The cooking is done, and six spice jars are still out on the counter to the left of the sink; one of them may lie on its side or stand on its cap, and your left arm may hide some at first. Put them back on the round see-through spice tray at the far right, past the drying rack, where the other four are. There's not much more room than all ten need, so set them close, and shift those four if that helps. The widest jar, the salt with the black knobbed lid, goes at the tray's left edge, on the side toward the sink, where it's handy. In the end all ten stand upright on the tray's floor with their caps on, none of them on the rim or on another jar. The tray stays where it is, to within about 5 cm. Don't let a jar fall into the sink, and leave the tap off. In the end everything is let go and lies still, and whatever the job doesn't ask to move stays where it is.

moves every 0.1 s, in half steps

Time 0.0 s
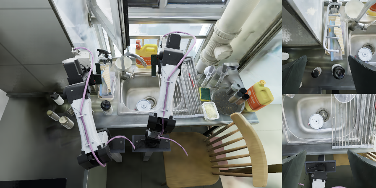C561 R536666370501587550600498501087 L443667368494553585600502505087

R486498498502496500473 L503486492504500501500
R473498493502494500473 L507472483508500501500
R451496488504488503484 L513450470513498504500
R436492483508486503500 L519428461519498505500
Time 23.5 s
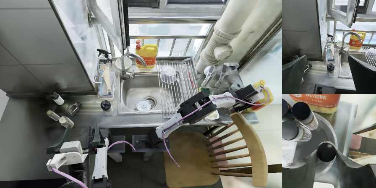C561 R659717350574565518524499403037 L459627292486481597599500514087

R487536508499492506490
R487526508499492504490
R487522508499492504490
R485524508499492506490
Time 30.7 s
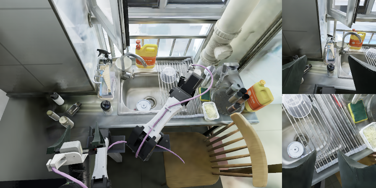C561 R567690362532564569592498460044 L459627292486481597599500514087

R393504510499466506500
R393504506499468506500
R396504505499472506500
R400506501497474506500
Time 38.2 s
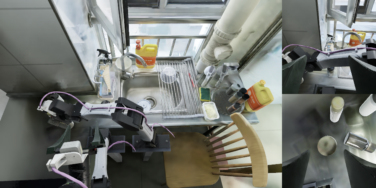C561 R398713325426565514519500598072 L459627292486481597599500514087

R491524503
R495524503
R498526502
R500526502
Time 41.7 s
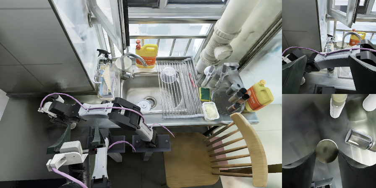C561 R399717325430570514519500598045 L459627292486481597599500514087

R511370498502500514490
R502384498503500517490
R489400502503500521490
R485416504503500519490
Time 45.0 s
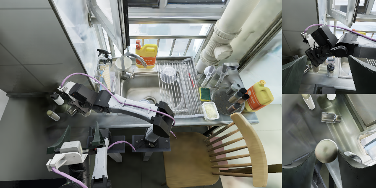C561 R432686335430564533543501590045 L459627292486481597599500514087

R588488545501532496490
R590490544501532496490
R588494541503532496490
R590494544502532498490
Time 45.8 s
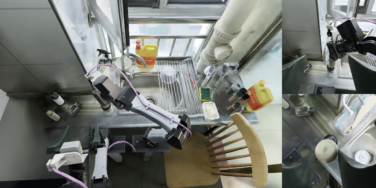C561 R459680346441563551566502575045 L459627292486481597599500514087

R589510537499532494490
R591512538499532494490
R591514538499532494490
R590516533499530494490
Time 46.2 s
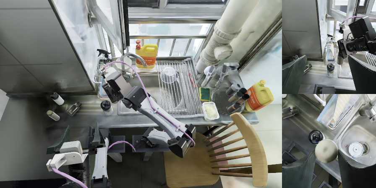C561 R473680352450563560578502563045 L459627292486481597599500514087

R588516531499528494490
R586516529499526494490
R585518526497524493490
R583518524497522493490
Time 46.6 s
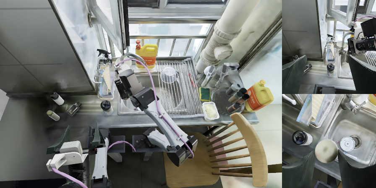C561 R487680357462562568588501548045 L459627292486481597599500514087

R583518524497522495490
R581518522495520495490
R582518520495518495490
R580518518495518495490
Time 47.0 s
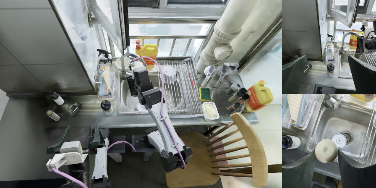C561 R502680362473562574594501534045 L459627292486481597599500514087

R577518515495516495490
R577518515495516495490
R579518515494516497490
R577518513494516497490
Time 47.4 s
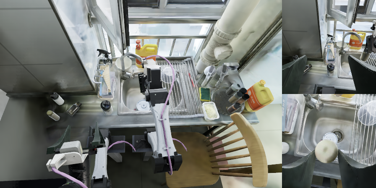C561 R516680365484562577598500520045 L459627292486481597599500514087

R575518513492516497490
R575518515492516499490
R576514517492516499490
R579508515496514499490
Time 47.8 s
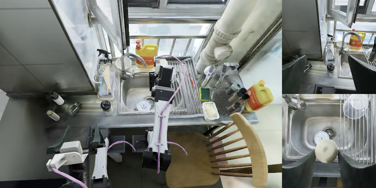C561 R530682367495564576600500506045 L459627292486481597599500514087

R578500517498514500490
R576492519500514498490
R578484521502514498490
R583478522504516499490
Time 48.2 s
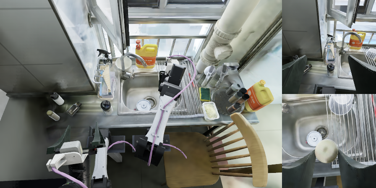C561 R544684369504567575600501494045 L459627292486481597599500514087

R584478520507516497490
R584480520505516497490
R584482518504516499490
R586482519504516499490
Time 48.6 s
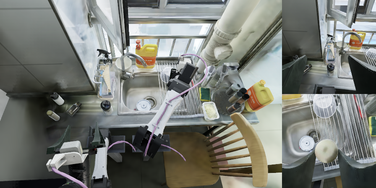C561 R558683370513566574598501482045 L459627292486481597599500514087

R586482517502518498490
R588482517503518496490
R588480519505518497490
R591482515503520496490
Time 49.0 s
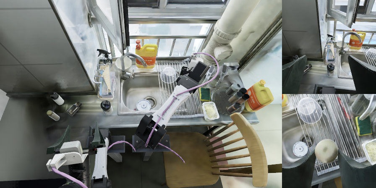C561 R571682372521566572596501471045 L459627292486481597599500514087

R593484516502520498490
R593484514502522498490
R595486512502524498490
R597486512502524498490
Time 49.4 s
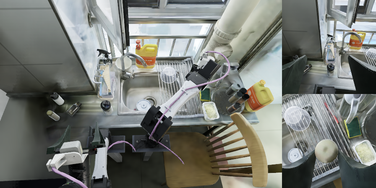C561 R585681375528565570592501462045 L459627292486481597599500514087

R598486510500526498490
R600488509500528498490
R602488507500530498490
R603488505500530498490
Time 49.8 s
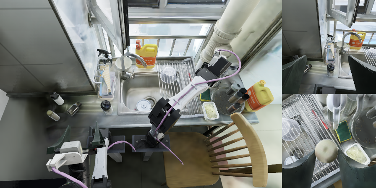C561 R598680377536565567587502451045 L459627292486481597599500514087

R605490505500530498490
R607494506500530498490
R603496503500530498490
R605500504500530498490
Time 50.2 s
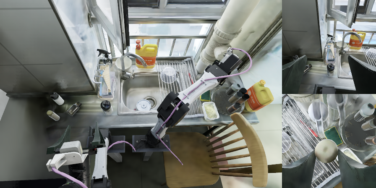C561 R613680379544565562581501441045 L459627292486481597599500514087

R605500502500530498490
R603500501498528498490
R604506499498528498490
R600512497498528500490
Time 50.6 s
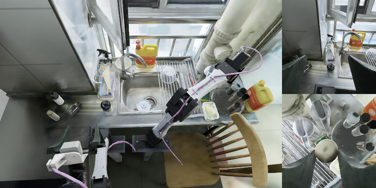C561 R628680381552564557574501432045 L459627292486481597599500514087

R592518495498528502490
R568516491498522502490
R558516492498518502490
R554512491498516500490
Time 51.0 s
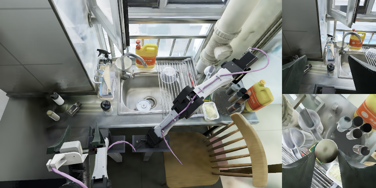C561 R637682382555565553568501427045 L459627292486481597599500514087

R556512493498516500490
R550518490498516502490
R544518489498514502490
R538516488498514502490
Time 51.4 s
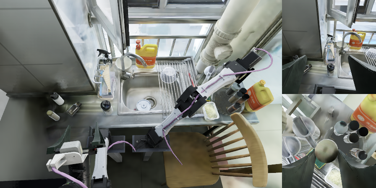C561 R643684383557564551566501424045 L459627292486481597599500514087

R535512488498512500490
R535512488498512500490
R535514488498512500490
R535514488498512502490
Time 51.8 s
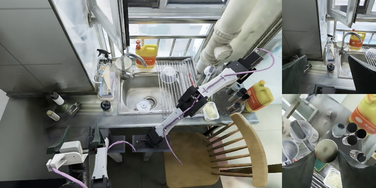C561 R646684383559564550564501423045 L459627292486481597599500514087

R527516486496510501490
R522512488496510501490
R518510487498508500490
R518510487498508500490
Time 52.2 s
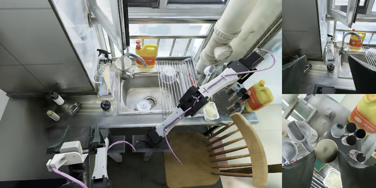C561 R646685383559565549563501423045 L459627292486481597599500514087

R518512489498508500490
R516512487498508500490
R516512489498506502490
R512512492
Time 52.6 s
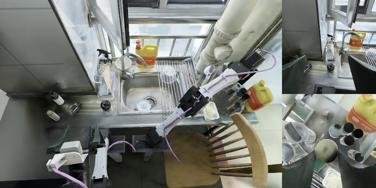C561 R648685382560565547561501421045 L459627292486481597599500514087

R507508497
hold
R498492502
R498492502
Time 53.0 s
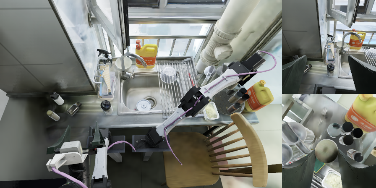C561 R649686381560565546561500420045 L459627292486481597599500514087

R498494502
hold
hold
R494516499500502500490
R492532499
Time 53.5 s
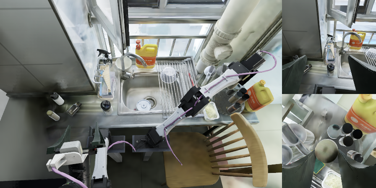C561 R650688382561565546560500420045 L459627292486481597599500514087

R483546493
R473532491
R475518492
R481516495503500492490
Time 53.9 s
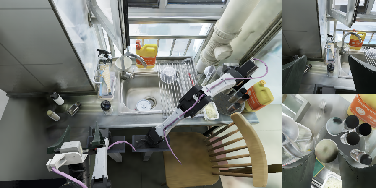C561 R649701381559567544559501420045 L459627292486481597599500514087

R487530496503500494490
R492544499
R490528498
R490524500
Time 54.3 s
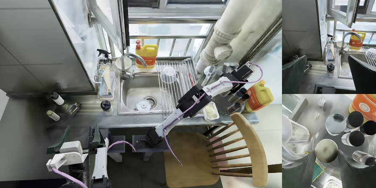C561 R649708381560566545559500420045 L459627292486481597599500514087

R494526501
R492528501
R490532500
R492532501
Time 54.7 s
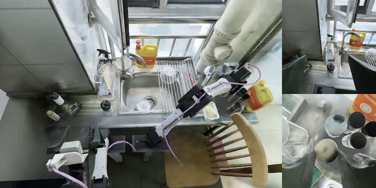C561 R650710381561564546559500420045 L459627292486481597599500514087

R490536500
R490532498
R490534498
R490536500
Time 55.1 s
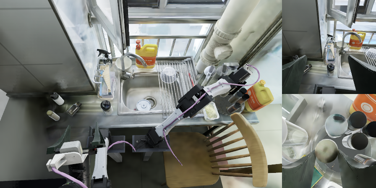C561 R650712382562564546559500420045 L459627292486481597599500514087

R490540500
R494540501
R495540503
R494538501
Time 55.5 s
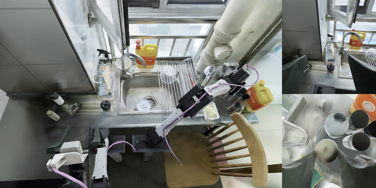C561 R650714382561564546559500420045 L459627292486481597599500514087

R494530501
R494520501
R494518501
R494518501
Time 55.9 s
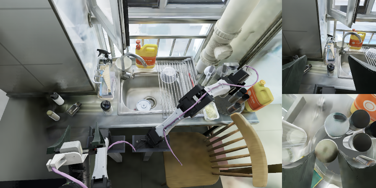C561 R651715382562564546559500420045 L459627292486481597599500514087

R492520501
R492518499
R492516499
R492516497
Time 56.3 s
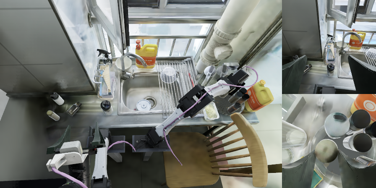C561 R651715382562564546559500420045 L459627292486481597599500514087

R492516497
R493514495
R493514495
R493514495
R492514497
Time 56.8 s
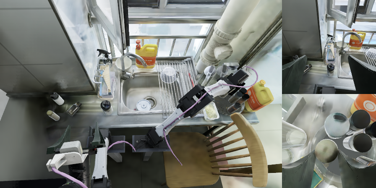C561 R651715382562563546559500419045 L459627292486481597599500514087

R494514497
R495512495
R495512495
R496512497
R496510497
R496510497
R496510497
R498510498
R498510498
R498508500
R498508500
R498508498
R498508500
R498508500
R498508500
R498508500
R498508498500500502514
R498508500500500502507
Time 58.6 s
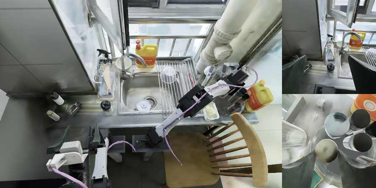C561 R649718381560566545559501419049 L459627292486481597599500514087

R498508500500500502506
R518468513506500489500
R524438514511500484500
R524436514511500484500
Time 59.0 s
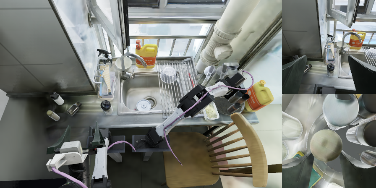C561 R648725380557570543559501419052 L459627292486481597599500514087

R518442511509500485500
R520424514511500484500
R520408514511500482500
R511394506509500485500
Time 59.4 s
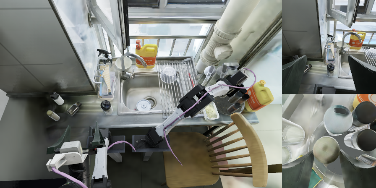C561 R650718382561566545559500419052 L459627292486481597599500514087

R500388500506500489500
R483394493503498494500
R471402489
R447426489502492498500
